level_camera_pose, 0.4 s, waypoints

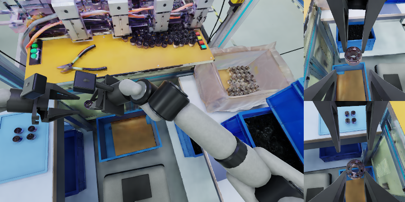R -137 397 152, -78 62 -5, -7 0 100, 24. L -189 395 146, 84 53 14, 15 1 -99, 43. Camera 652, 8 92 39, 100 -9 0
R466599288422562495493500600024 L453599286584553514515501401043

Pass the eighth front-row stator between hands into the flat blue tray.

R463600287422562492489499599019 L455601286584553511513501401042
